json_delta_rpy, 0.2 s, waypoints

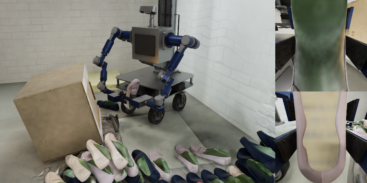R 349 71 264, 8 100 0, 100 -8 -1, 70. L 350 84 303, -9 -100 -1, 100 -9 -1, 80. Camera 1574 1257 960, -70 -63 -34, -67 74 0

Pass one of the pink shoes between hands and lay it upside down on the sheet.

{"right": {"position": {"x": -0.3, "y": -0.2, "z": -0.9}, "rotation": {"roll": 0.1, "pitch": 0.0, "yaw": 0.0}, "grip": 0.34}, "left": {"position": {"x": 0.0, "y": 0.0, "z": 0.8}, "rotation": {"roll": 0.1, "pitch": 0.0, "yaw": 0.0}, "grip": 1.00}}
